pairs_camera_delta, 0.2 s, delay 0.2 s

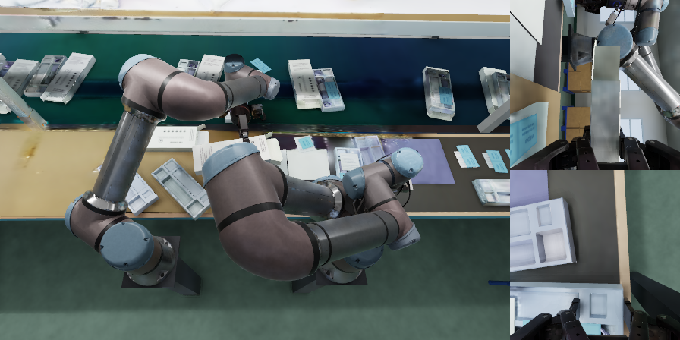R 384 106 968, -2 41 91, -5 91 -41, 57. L -32 -92 975, 18 86 -48, 2 -49 -87, 33. Camera 930, 2 -49 -87

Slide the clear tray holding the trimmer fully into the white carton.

R: position x=-6 y=-67 z=-7 rotation rx=+0.5 ry=-10.5 rz=-19.0 grip=-27 | L: position x=+0 y=+0 z=+0 grip=-33
